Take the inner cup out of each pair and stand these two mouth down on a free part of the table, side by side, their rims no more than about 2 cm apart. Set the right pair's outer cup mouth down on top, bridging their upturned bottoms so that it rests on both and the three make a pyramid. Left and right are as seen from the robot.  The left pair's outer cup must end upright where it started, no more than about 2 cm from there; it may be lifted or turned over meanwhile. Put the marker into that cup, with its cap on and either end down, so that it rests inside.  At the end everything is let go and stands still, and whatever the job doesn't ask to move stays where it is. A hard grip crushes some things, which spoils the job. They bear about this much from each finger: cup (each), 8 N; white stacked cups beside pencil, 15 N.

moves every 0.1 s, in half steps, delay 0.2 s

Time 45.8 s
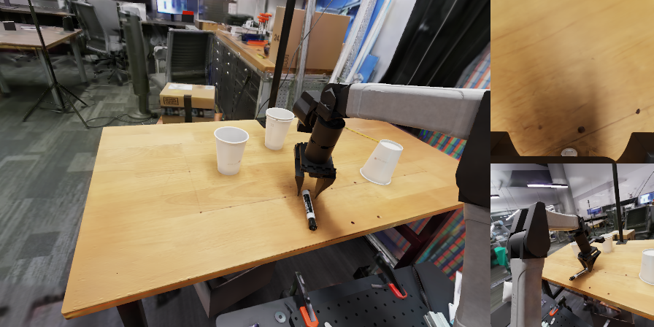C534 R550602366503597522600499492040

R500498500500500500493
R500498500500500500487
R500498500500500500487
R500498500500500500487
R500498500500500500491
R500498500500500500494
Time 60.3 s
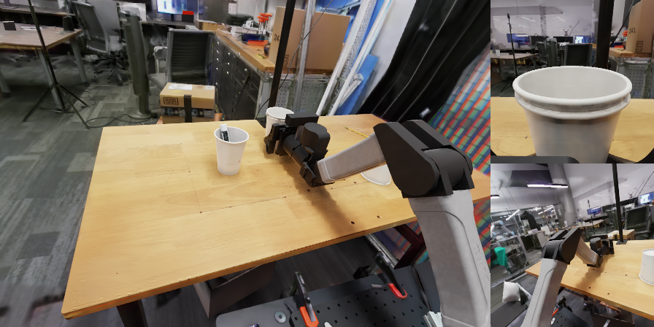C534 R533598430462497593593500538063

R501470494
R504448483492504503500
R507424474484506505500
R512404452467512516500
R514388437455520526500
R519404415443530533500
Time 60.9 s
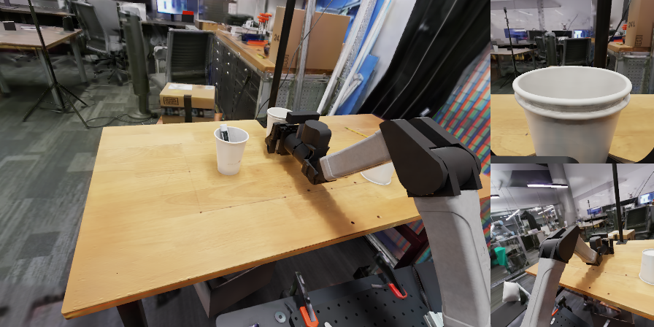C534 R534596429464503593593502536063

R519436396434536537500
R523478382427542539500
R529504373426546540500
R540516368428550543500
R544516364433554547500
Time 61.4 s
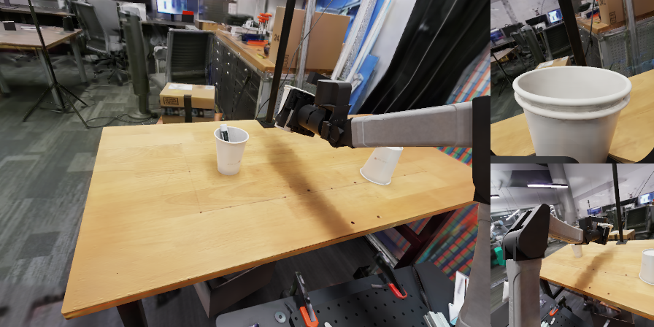C534 R537576414478523595594531515063

R548518359439556550500
R547522357443556552500
R545530358445554556500
R546532362450554560500
R543534374456550561500
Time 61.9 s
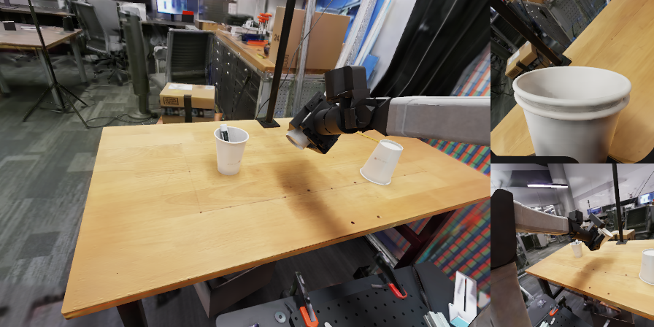C534 R544577392493551586578556473063

R538532384459544563500
R530526405466536562500
R527524422472530560500
R519518441477522554500
R510516451481514549500
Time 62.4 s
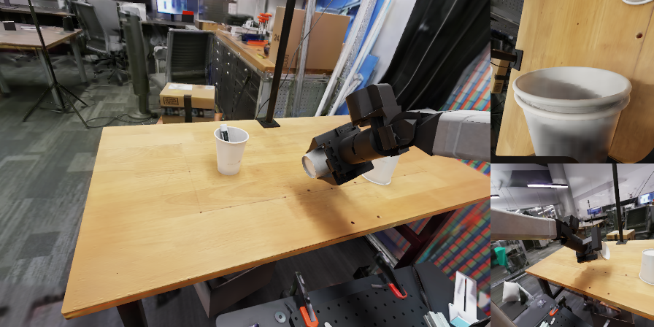C534 R552584372494568573544567440063

R502506466487506543500
R498500475491502539500
R493488485498500530500
R489480490501498521500
R487476494504498514500
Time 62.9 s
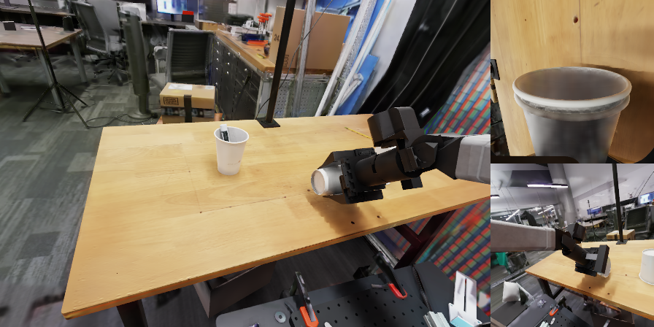C534 R557590365484575565521567428063

R490478495505498508500
R494480494504498507500
R496482493503500505500
R498484494
R500492496
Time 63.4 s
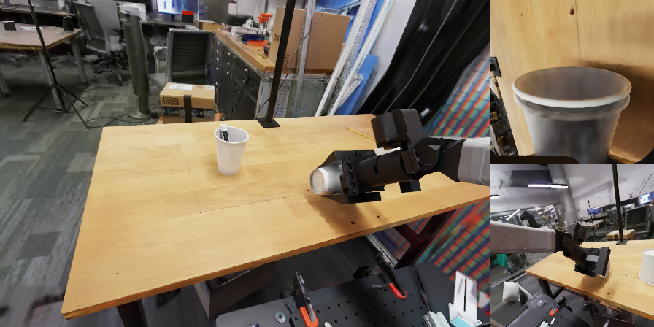C534 R555589364479573565517568429063

R500502496
R501506497
R501506497
R501504497
R501504497
R501504497
R501504497
R501504497
R502504499
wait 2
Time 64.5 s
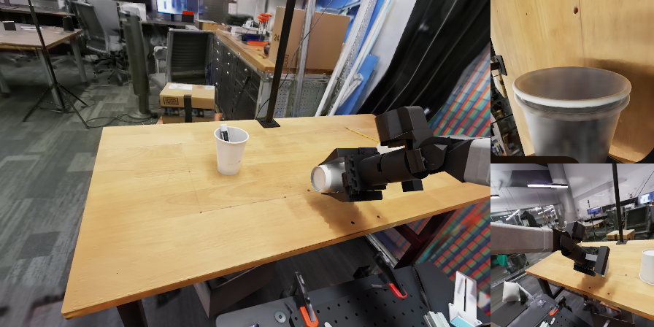C534 R555587364478572566515569430063

hold
R504500502497498507500
R509496506497498514500
R520492509493498526500
R526488512489498535500
R532480513487496546500
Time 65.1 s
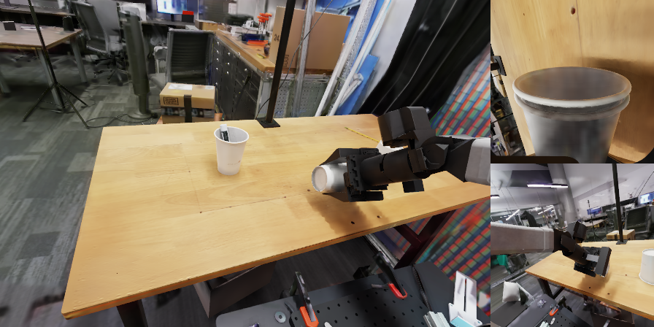C534 R556587364476572565513569428063

R535474514485494552500
R535468514483492556500
R530458514484490557500
R523448514490490556500
R518448510491490553500
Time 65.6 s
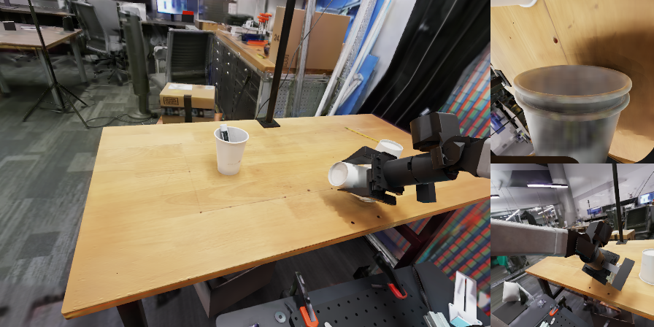C534 R568586367460570559492562422063

R514456508492490548500
R513460509493492542500
R513464509496492538500
R513466509495494534500
R516466511495496534500
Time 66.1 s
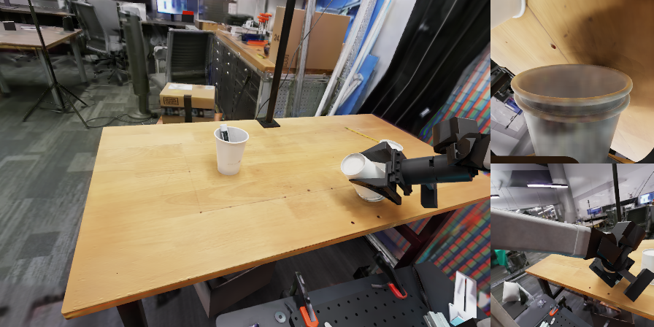C534 R573581369442561554477552418063

R517468513494496532500
R520470513494496532500
R520470513496496531500
R522470512496498531500
R522470512496498531500
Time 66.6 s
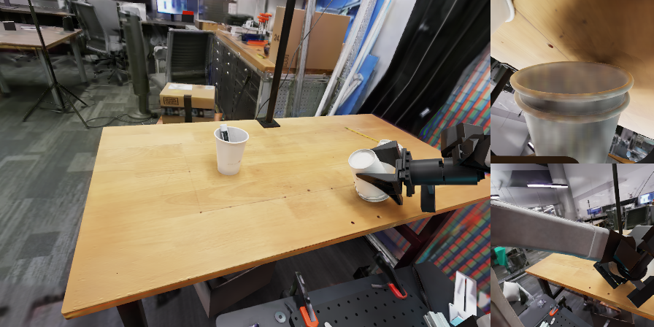C534 R577578371430550551468541415063

R520468513496498531500
R521466515496498531500
R523462514496498531500
R525460513494498532500
R528456515494498535500
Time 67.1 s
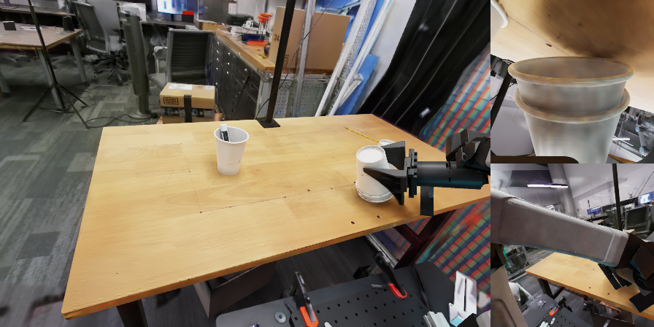C534 R581575372422540549461531413063

R531454516491498539500
R539452518490498544500
R547448518489498550500
R553448521488498552500
R558448520486498553500
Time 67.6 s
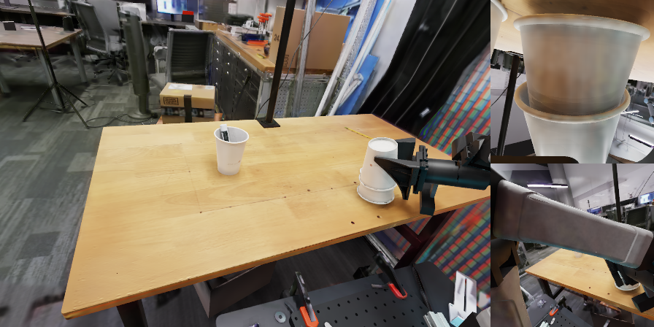C534 R587569375416526547456517412063

R543436513491498541500
R527426505496498528500
R512422497502498515500
R507428496504498510500
R507440496505500504500
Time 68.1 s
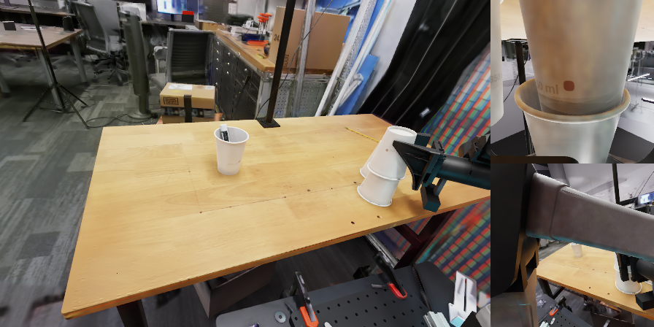C534 R595561378412509546453498412063

R506448494
R504462495506500501500
R505472497507500500500
R505476497509500499500
R506480498509500499500
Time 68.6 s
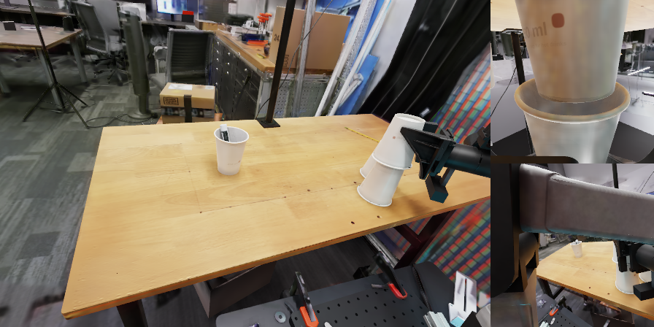C534 R595554378411507546454495411063

R507482500509500499500
R507486500509502499500
R507492503507502500500
R505500504
hold
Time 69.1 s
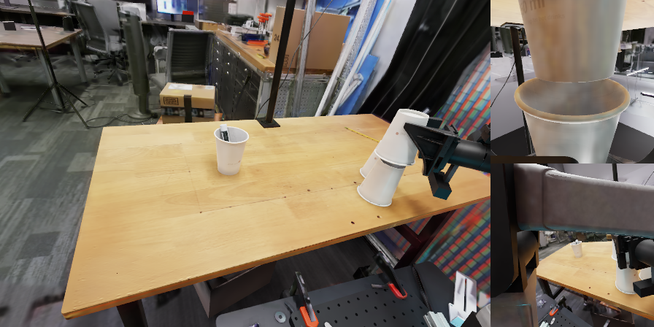C534 R595551377411506546454498411063

hold
hold
R498496497
R497492495
R497490495
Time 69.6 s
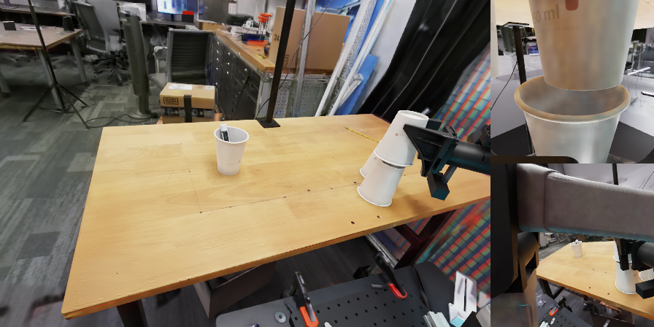C534 R596552378412506546454498411063

R497492495
R498498497
hold
hold
hold
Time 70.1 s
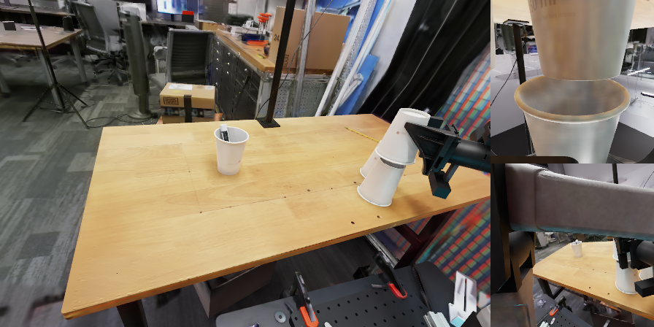C534 R596550377412506547453499412063

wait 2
R510502520
R519502533
R520500535
R521506541
R521512537
R521512537
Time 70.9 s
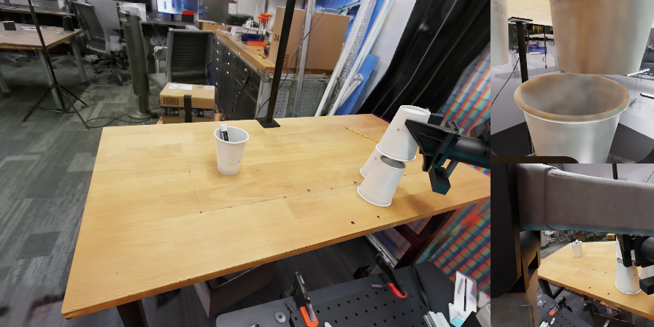C534 R597549380412505547453501412063

R517512532
R515512524
R513516520
R513520520
R513524520
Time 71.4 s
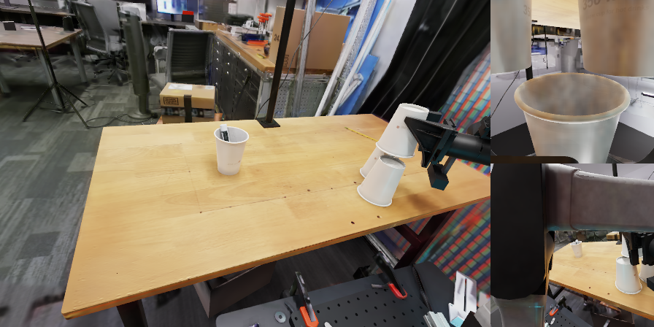C534 R599550385412506546453499412063

R513524520
R511520517
R509514514
R507512512
R507510512
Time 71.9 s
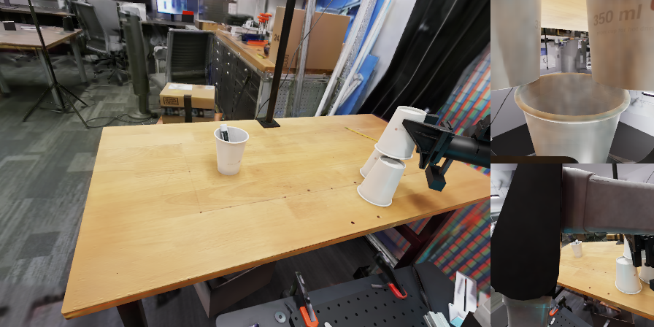C534 R600552386412506546454498411063

R507510512
R507510512
R506510510
R506508506
R503504501
hold
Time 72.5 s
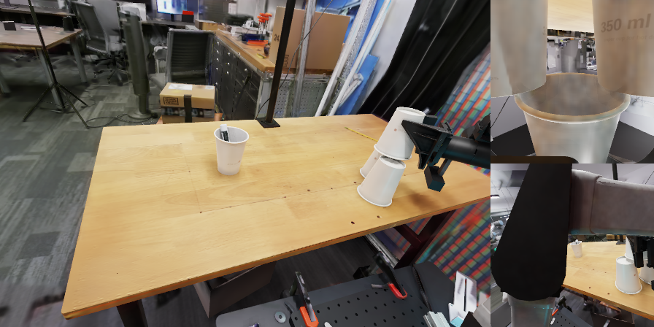C534 R601553388412505546454498411063

hold
hold
hold
R498502501500500500514
R498500501500500500511
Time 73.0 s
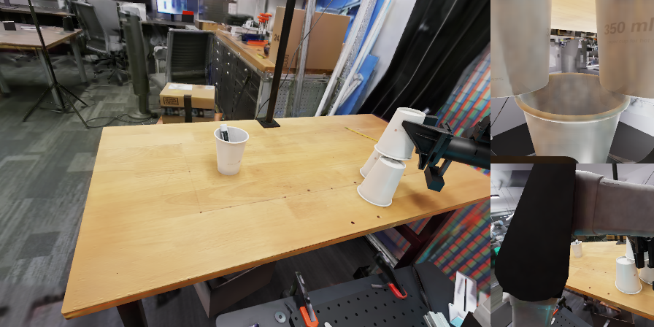C534 R601553388412505546453499412063

R498502501500500500507
hold
hold
hold
hold
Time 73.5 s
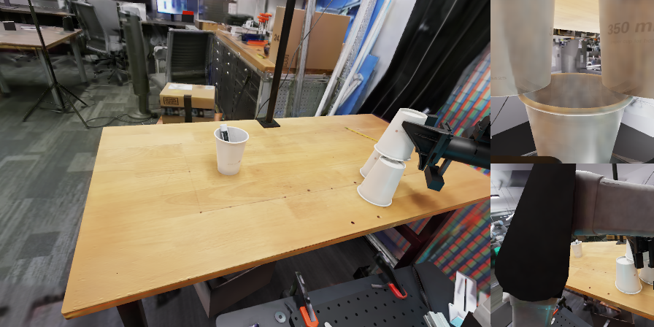C534 R602553388412505547453500412074

hold
R498496497
R498492497
R501488494
R507484493502502499500
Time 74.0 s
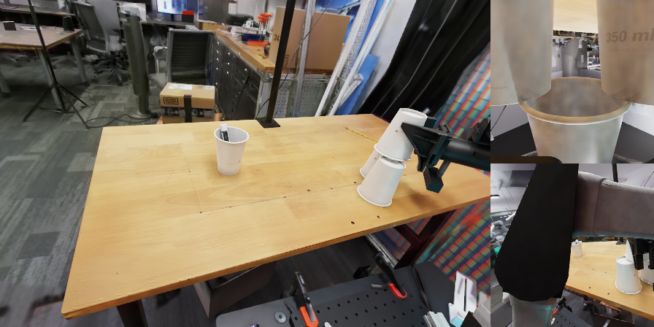C534 R602554388412505547453498412074

R514480489502504499500
R520474487503506498500
R530468484505510497500
R533462481507512496500
R539456476507514496500
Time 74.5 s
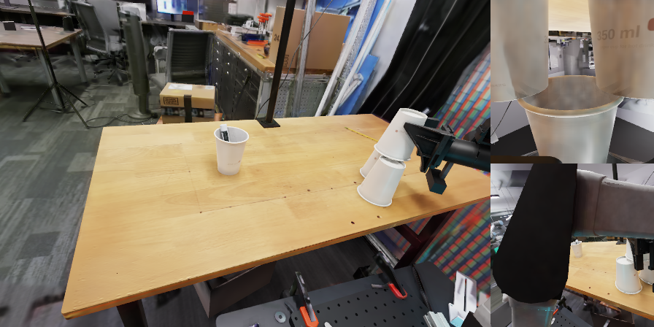C534 R603554387412505548452495413074

R543454471507514496500
R546462471503516498500
R548470472500516500500
R539476476500514500500
R530476476502512499500
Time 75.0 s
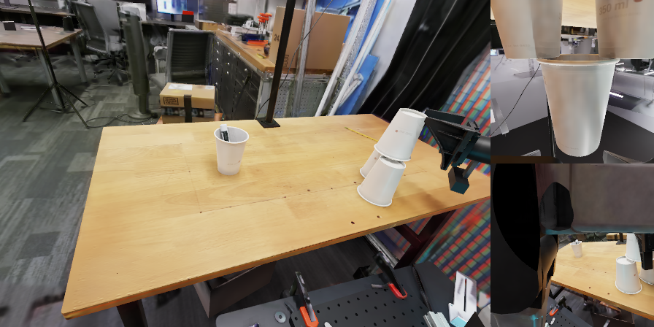C534 R612548383418505556443498418074

R515480483503506498500
R504486488
R500490493
R500492496
R500492496
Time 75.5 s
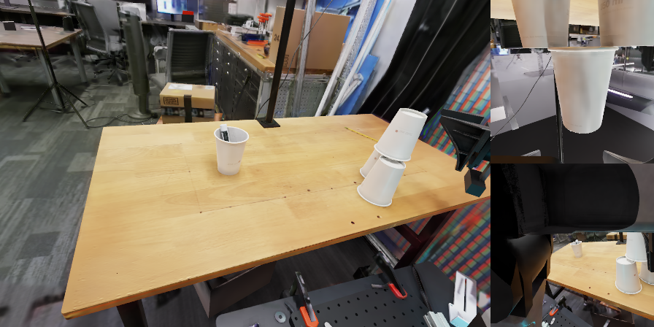C534 R617546381421505561439497421074

R501490497
R502490499
R502492499
R502494499
hold
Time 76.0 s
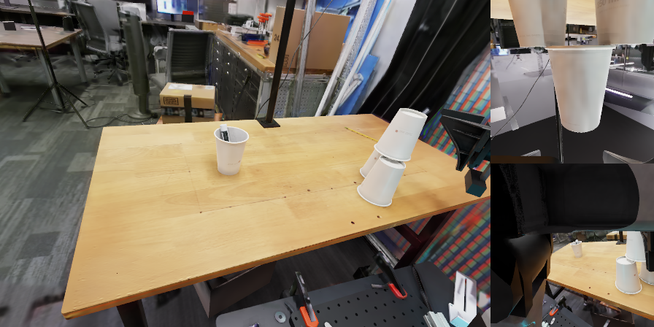C534 R617545380421505561439497421074

hold
hold
hold
hold
hold
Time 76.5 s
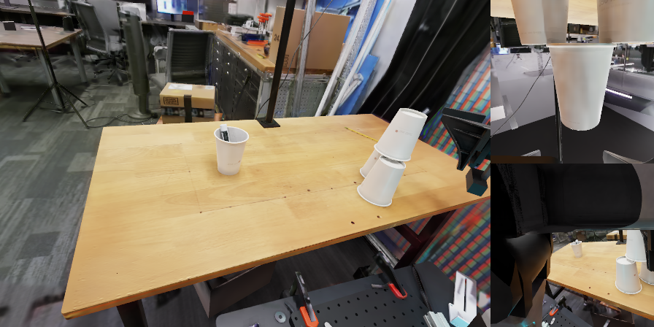C534 R617545380421505561439498421074

hold
hold
hold
hold
hold
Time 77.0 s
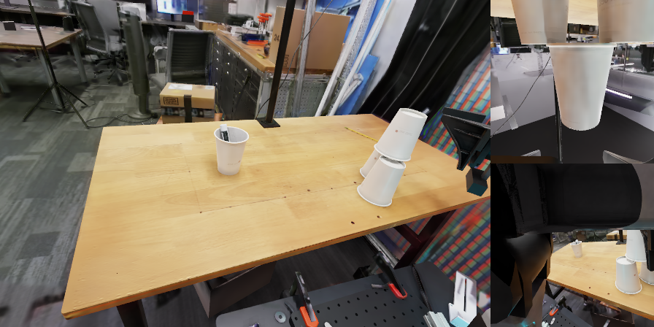C534 R617545380421505561439498421074

hold
hold
hold
hold
hold
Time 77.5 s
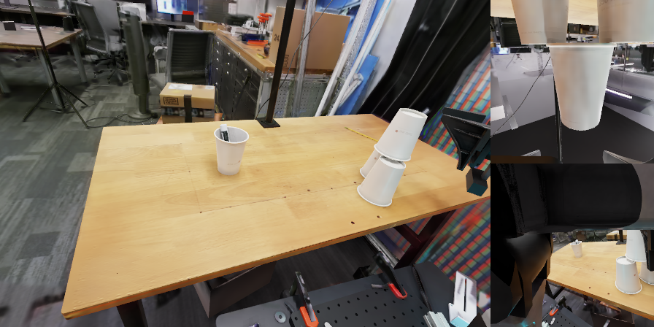C534 R617545380421505561439498421074

done
